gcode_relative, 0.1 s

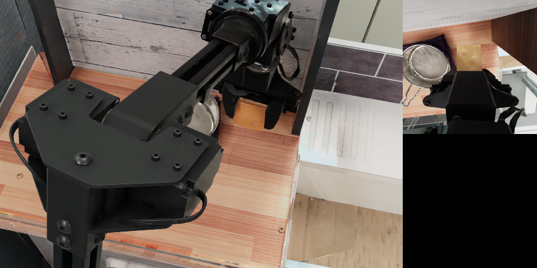R 355 -93 91, -2 0 -100, -15 -99 0, 38. Camera -6 -107 618, 51 11 -85, 20 -98 0

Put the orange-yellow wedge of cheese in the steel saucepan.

G91 G1 X0.4 Y13.5 Z1.6 A0.0 B0.0 C0.0 S26.4
